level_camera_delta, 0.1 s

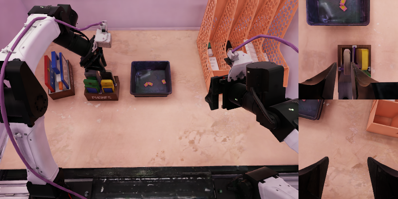R 230 532 306, -24 65 72, 96 5 27, 69. L -170 557 448, 72 70 1, 1 0 -100, 26. Camera 701, 0 88 48, 100 0 0

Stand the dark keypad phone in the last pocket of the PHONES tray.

R572477489476516504499 L495481496499499500501
